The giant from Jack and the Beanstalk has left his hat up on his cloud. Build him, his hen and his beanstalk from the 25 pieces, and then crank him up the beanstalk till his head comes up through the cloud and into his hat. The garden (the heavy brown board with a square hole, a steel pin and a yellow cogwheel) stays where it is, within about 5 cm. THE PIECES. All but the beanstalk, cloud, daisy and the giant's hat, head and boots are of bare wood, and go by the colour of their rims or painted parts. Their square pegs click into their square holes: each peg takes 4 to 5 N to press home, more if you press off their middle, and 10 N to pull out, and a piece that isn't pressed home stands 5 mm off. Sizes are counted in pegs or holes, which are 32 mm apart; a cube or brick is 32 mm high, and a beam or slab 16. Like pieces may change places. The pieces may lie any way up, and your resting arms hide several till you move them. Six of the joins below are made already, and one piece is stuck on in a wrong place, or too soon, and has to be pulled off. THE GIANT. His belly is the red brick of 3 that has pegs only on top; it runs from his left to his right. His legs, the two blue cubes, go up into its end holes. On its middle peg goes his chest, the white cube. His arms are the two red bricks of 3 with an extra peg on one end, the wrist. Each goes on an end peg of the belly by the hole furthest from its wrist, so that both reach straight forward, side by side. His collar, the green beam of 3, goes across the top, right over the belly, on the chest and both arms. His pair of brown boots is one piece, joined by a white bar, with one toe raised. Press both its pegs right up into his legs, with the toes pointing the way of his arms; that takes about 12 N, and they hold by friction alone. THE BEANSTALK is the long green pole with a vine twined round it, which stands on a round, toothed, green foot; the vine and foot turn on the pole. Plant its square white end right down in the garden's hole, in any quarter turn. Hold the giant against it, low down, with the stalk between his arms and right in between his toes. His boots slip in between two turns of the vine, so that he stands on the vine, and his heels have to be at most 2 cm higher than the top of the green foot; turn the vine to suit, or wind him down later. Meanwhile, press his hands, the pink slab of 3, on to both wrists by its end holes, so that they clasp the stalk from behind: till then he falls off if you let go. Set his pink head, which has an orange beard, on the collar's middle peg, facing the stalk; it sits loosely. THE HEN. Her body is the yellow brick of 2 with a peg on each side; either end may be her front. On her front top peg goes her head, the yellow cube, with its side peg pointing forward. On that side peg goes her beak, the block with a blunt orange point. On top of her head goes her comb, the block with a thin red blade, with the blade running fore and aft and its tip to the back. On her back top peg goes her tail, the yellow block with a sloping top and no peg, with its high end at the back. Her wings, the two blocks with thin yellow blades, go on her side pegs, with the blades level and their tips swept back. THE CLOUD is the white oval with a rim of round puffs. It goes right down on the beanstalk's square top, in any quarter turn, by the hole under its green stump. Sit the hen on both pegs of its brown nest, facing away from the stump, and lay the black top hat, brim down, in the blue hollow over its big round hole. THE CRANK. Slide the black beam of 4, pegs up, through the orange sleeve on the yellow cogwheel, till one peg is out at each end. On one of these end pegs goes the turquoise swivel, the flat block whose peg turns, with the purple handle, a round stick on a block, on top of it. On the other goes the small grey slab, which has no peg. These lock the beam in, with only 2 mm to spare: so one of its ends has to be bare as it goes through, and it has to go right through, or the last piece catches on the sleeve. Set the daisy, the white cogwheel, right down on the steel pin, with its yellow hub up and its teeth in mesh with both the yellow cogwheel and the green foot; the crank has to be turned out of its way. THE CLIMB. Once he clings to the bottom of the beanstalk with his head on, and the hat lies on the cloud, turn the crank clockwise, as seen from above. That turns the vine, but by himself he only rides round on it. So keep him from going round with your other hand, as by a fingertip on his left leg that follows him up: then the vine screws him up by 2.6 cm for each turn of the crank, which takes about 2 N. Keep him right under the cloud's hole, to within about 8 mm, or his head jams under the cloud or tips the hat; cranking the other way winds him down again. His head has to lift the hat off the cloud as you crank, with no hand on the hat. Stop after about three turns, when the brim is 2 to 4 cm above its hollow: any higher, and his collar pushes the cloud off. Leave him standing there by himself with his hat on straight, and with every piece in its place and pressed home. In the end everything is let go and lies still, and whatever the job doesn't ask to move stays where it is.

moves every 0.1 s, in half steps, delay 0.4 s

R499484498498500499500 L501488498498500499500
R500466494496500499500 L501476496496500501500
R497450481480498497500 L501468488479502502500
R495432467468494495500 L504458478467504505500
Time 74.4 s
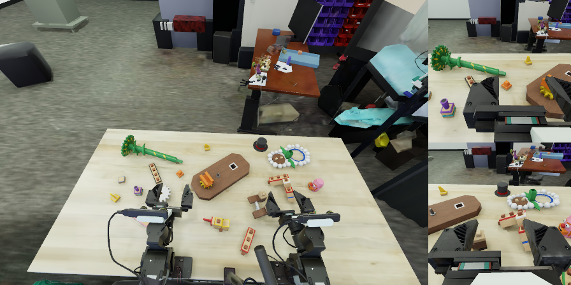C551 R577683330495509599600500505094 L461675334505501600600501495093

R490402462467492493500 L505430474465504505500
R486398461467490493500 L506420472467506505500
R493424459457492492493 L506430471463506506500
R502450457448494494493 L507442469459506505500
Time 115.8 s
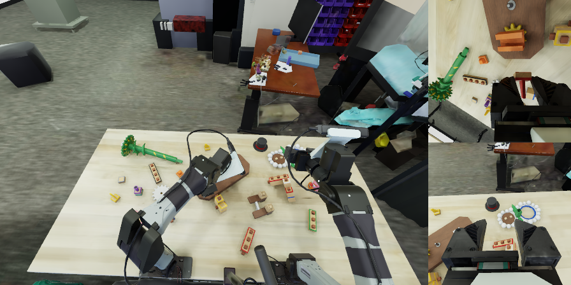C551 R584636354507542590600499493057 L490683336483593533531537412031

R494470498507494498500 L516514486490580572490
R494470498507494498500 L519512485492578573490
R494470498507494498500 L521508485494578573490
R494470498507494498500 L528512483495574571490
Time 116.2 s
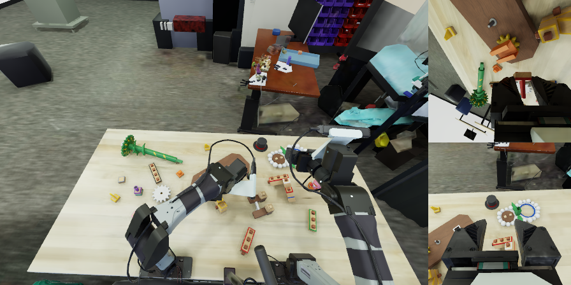C551 R584636353506544590600499493057 L497683335475587542483539409031

R494468498509494498500 L532518482493570569490
R494468498508494500500 L530530481494560559490
R494468498508494500500 L528538483493548546490
R496468499509494498500 L508548488494532536490
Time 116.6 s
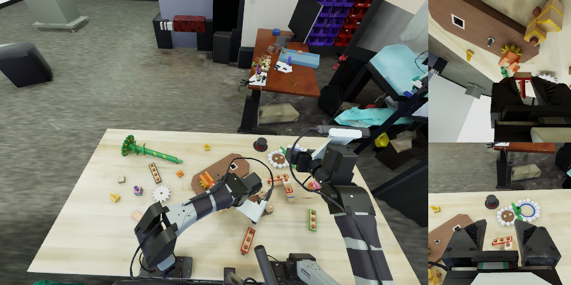C551 R584637352506544590600499493057 L505683332472579554440529426031

R496468499509496498500 L492558492493520531490
R496468499509496498500 L479556494494510529490
R494468498509496498500 L476546495495506526490
R496468499509496498500 L480532498497504520490
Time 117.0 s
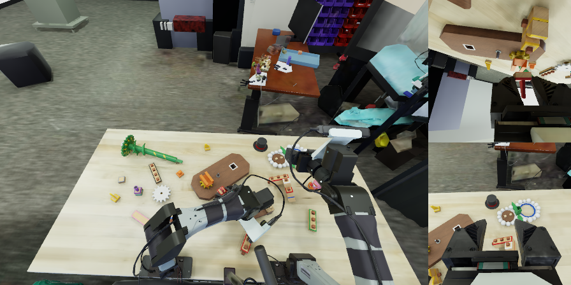C551 R584637352506544590600499494057 L513685329473574562416513447031

R496468499509496498500 L480522498497504518490
R496468499508496500500 L480518498498502516490
R494468498508494500500 L480516498498502516490
R494468498509494498500 L478516496497502518490
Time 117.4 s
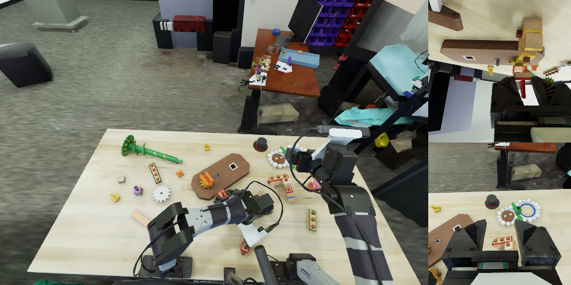C551 R584637352506544590600499494057 L513691328471573562413506452031

R494468498509496498500 L478516496497502518490
R496468499509496498500 L478516496497502518490
R496468499509496498500 L478516496497502518490
R496468499509496498500 L478516496497502518490
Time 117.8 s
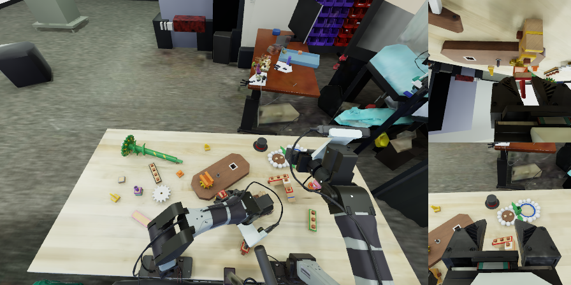C551 R584637352506544590600499494057 L513691328472573562412507452031

R494468498509496498500 L478516496497502518490
R494468498509496498500 L480516497496502515490
R496468499509496498500 L482512497496502513490
R498468499508496500500 L488504497498500508490
R498468499509496498500 L492500500
R496468499509496498500 L492500498
R496468499509496498500 L492500498
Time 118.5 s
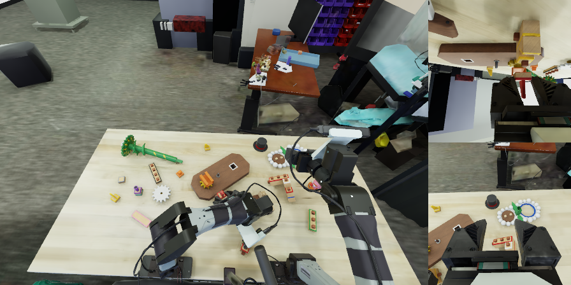C551 R584637352506544590600499494057 L512693328469572562412502453031

R496468499509496498500 L492500498
R496468499509496498500 L494502498
R494468498509494498500 L494502498
R494468498509496498500 L494500498
R494468498509496498500 L494500498
R496468499509496498500 L494500498
R498468499508496500500 L494500498
R496468499509496498500 L494500498
R494468498509494498500 L494500498
R496468499509496498500 L496500499
R496468499509496498500
R496468499509496498500
R496468499509496498500
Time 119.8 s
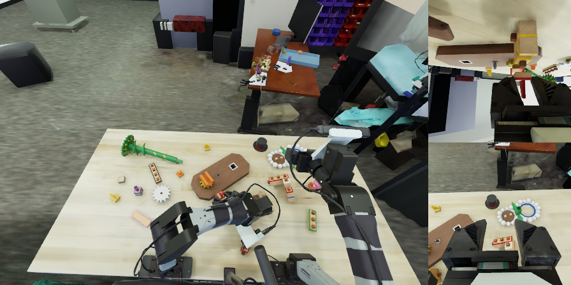C551 R584637352506544590600499494057 L511693327467572562412500453031

R496468499509496498500 L498504501
R494468498509496498500 L498508501502502501490
R494468498509496498500 L498512501
R496468499508496500500 L497516503504502501490
R498468499508496500500 L503510503
R496468499509496498500 L507504504
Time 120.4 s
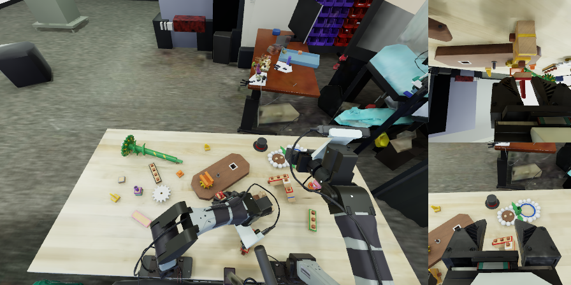C551 R584637352506544590600499494057 L510693327467572561412499453031

R494468498509496498500 L509502505
R496468499509496498500 L509502505
R496468499509496498500 L508502502
R496468499509496498500 L508502502
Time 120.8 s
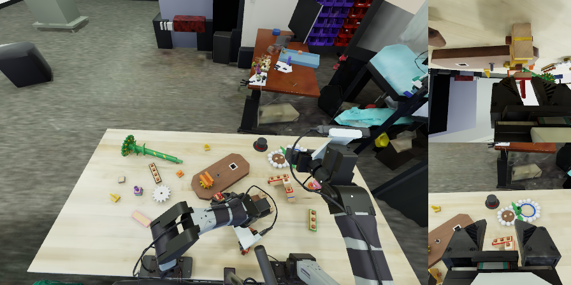C551 R584637352506544590600499494057 L508695327465570562412497453031

R496468499509496498500 L508502502
R496468499508496500500 L508502502
R496468499508496500500 L508502502
R494468498509496498500 L508502502
R494468498509496498500 L506502502
R496468499509496498500 L504502501
R498468499509496498500
R496468499509496498500
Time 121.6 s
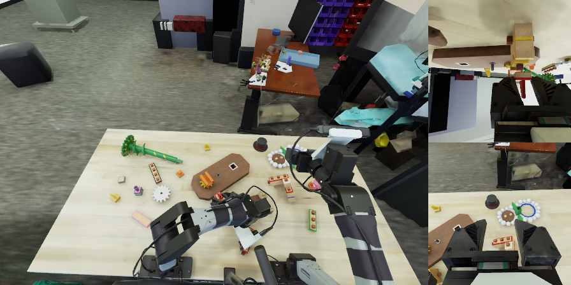C551 R584637352506544590600499494057 L509695327466570562412498453031

R496468499509496498500
R496468499509496498500
R496468499508496500500
R494468498508496500500
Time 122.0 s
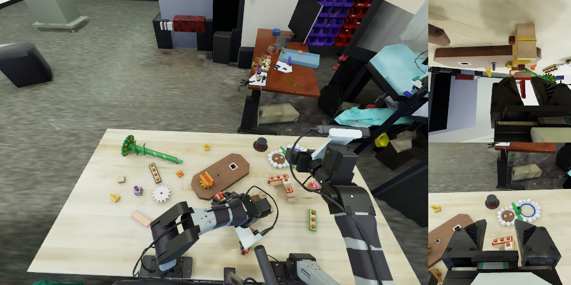C551 R584637352506544590600499494057 L510695327467570563411500453031

R494468498509494498500
R494468498509496498500
R496468499509496498500
R496468499509496498500
R496468499509496498500
R494468498509496498500
R496468499509496498500
R496468499508496500500
R498468499508496500500 L500502500
R496468499509496498500
R494468498509496498500 L500504500499500502490
R496468499509496498500 L500506500
R496468499509496498500 L502508501
R496468499508496500500 L502508501499500504490
R496468499509496498500 L501508502
R496468499509496498500 L499508502
R494468498509496498500 L500508500497500503490
R494468498508494500500 L500510500
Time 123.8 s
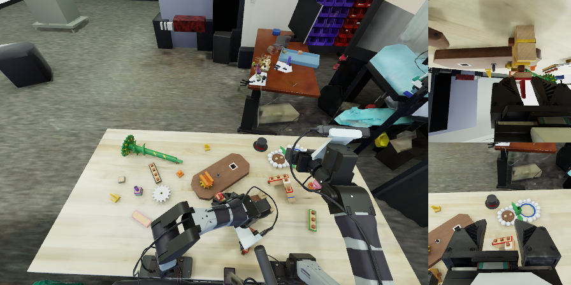C551 R584637352506544590600499494057 L510696327466570563411499454031

R496468499508496500500 L500512500
R496468499509496498500 L500512500497498503490
R496468499509496498500 L500510500
R496468499509496498500 L500508500
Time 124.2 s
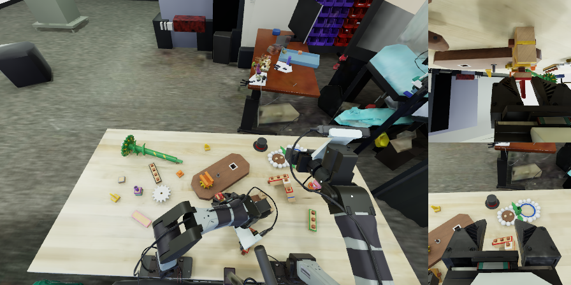C551 R584637352506544590600499494057 L510697328465570563411497454031

R496468499509496498500 L501504498
R494468498509496498500 L501504498
R494468498509496498500 L501504498
R496468499509496498500 L501504498
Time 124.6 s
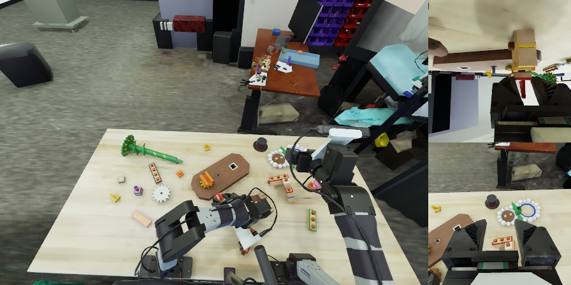C551 R584637352506544590600499494057 L510698328464569563411496454031

R498468499508496500500 L501504498
R498468499508496500500 L501504498
R494468498509496498500 L501504498
R496468499509496498500 L502504499
R496468499509496498500 L502504499
R496468499509496498500 L503504497
R494468498509496498500 L503504497
R496468499509496498500 L503504497
R496468499508496500500 L502504499
R496468499509496498500 L502504499
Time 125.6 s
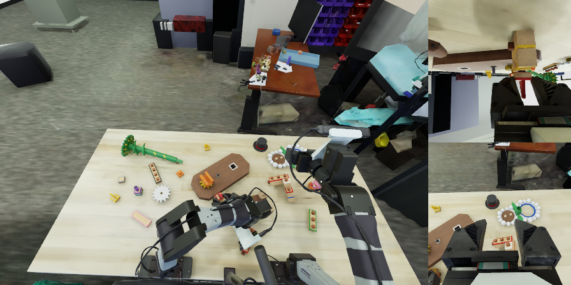C551 R584637352506544590600499494057 L510698328463569563411495454031

R496468499509496498500 L502504499
R496468499509496498500 L503504497
R496468499509496498500 L503504497
R496468499509496498500 L503504497
R496468499508496500500 L502504499
R496468499508496500500 L501504498
R494468498509496498500 L502504499
R494468498509496498500 L503504497
R496468499509496498500 L503504497
R498468499509496498500 L503504497
R496468499508496500500 L501504498
R496468499509496498500 L502504499
R494468498509496498500 L502516494495500495490
R494468498509496498500 L501528488493502490490
R496468499509496498500 L502542478485500487490
R498468499508496500500 L507550469479500486490
R498468499508496500500 L507550469477500487490
R494468498509496498500 L504554462472500490490
R496468499509496498500 L504562455468498489490
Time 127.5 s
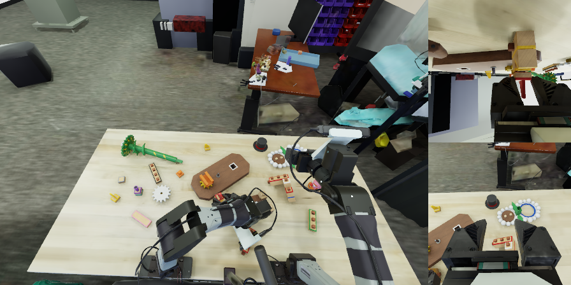C551 R584637352506544590600499494057 L510699328464569563411496454031

R496468499509496498500 L504564455465498490490
R496468499509496498500 L505568452463498490490
R494468498509496498500 L504574447461498489490
R496468499509496498500 L505578443460498489490
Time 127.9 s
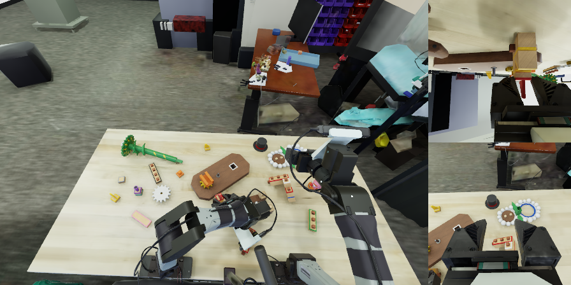C551 R584637352506544590600499494057 L510699327465569563411497454031

R496468499508496500500 L506580441458498488490
R496468499508496500500 L502586440457498490490
R496468499509496498500 L499590437455498491490
R496468499509496498500 L499588437455498491490
R496468499509496498500 L501588438454498493490
R494468498509496498500 L501588438454498493490
R494468498509496498500 L500588440454498493490
R496468499509496498500 L500588440454498493490
R498468499508496500500 L500588440454498493490
R498468499508496500500 L500588440454498493490
R496468499509496498500 L501588438454498493490
R496468499509496498500 L500588440454498493490
R496468499509496498500 L500588440454498493490
R496468499509496498500 L500588440454498493490
R494468498509496498500 L501588438454498493490
R494468498509496498500 L501588438454498493490
R496468499509496498500 L500588440454498493490
R498468499508496500500 L500588440454498493490
R496468499508496500500 L501588438454498493490
R494468498509496498500 L500588440454498493490
R496468499509496498500 L500588440454498493490
R496468499509496498500 L501588438454498493490
R496468499509496498500 L500588440454498493490
R494468498509496498500 L500588440454498493490
R496468499508496500500 L500588440454498493490
R496468499509496498500 L501588438454498493490
R496468499509496498500 L500588440454498493490
R494468498509496498500 L500588440454498493490
R496468499508496500500 L501588438454498493490
R496468499508496500500 L500588440454498493490
R496468499509496498500 L500544469478498496490
R496468499509496498500 L500498500500500500490
R496468499509496498500 L500498500
R496468499509496498500 L501498498
R494468498509496498500 L501498498498500499518
R496468499509496498500 L501500498498500499518
R496468499508496500500 L497500497498500501526
R498468499508496500500 L492494498499500504510
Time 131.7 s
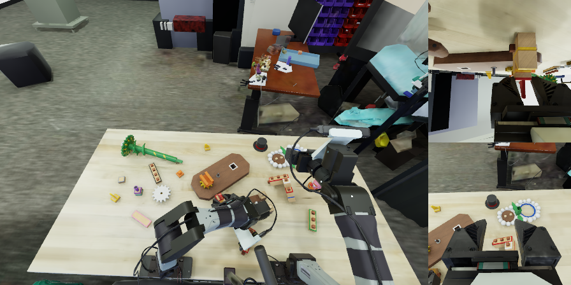C551 R584637352506544590600499494057 L510699327466569563411498454031

R496468499509496498500 L484486491498498506505
R496468499509496498500 L478480483497496510500
R496468499509496498500 L491470473497494503500
R496468499509496498500 L508462465497492495500
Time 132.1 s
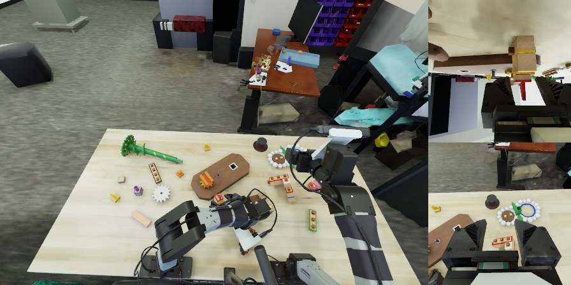C551 R584637352506544590600499494057 L510700327466571562411497454054

R494468498509496498500 L514462471499480481500
R494468498509496498500 L508466479498466470500
R496468499508496500500 L478476504498446462500
R498468499508496500500 L455482521499432458500
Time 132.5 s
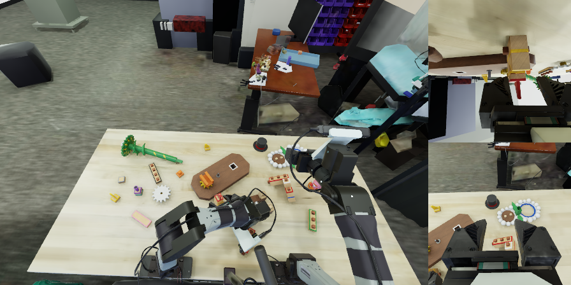C551 R584637352506544590600499494057 L509699324463572559413494452056

R496468499509496498500 L435482534502420455500
R494468498509496498500 L435474534505418452500
R496468499509496498500 L442466529508416448500
R496468499509496498500 L446462529511416447500
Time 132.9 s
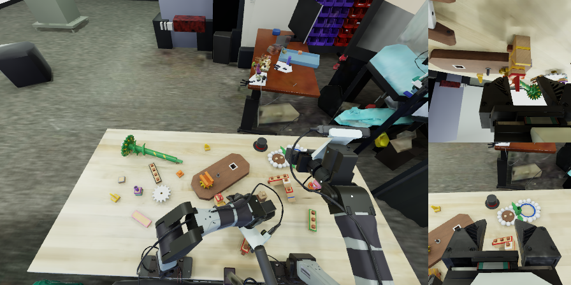C551 R584637352506544590600499494057 L511697322465578551422505438056

R505470497507500498500 L449462527513416447500
R511470497507504498500 L449462525512416449500
R497494495500502500500 L452460524514416450500
R481518493496500501500 L453460526516414450500
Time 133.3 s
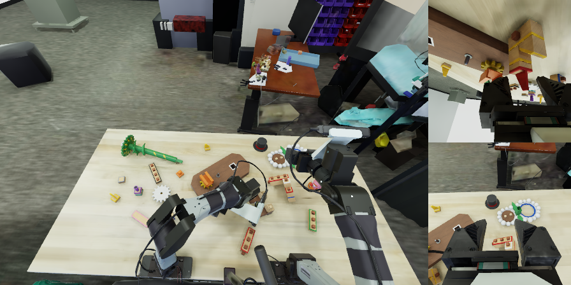C551 R584637352506544590600499494057 L500697328462586535457518411056

R449540484491494504500 L454456524516414450500
R420558475488486505500 L454454524518414451500
R403566460486480506500 L456450525520414452500
R401564454486480506500 L456450523519414453500
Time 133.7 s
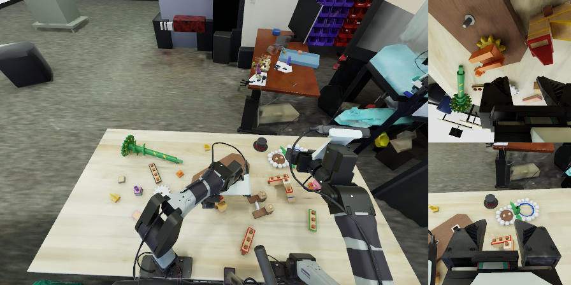C551 R584637352508545589600498492057 L490695332469592522505525403056

R404564444488480505500 L456446525521414454500
R407568439486480504500 L454446524521414454500
R413570432487480503500 L450442523523414456500
R418564431489480501500 L450438523524414459500
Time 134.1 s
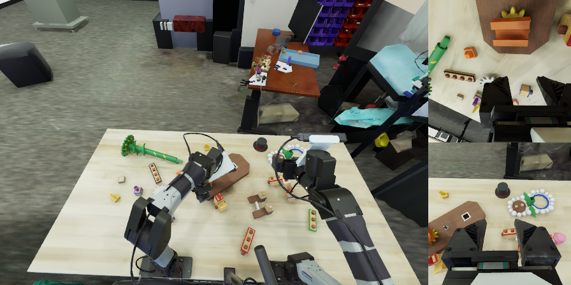C551 R570648348498552585600499503057 L481692335480597514552523417056

R412556436495478503500 L445438524527420464500
R408548441498478506500 L440438521527426470500
R401546462502480509500 L448444516524442480500
R391544482503482511500 L458450515523456486500
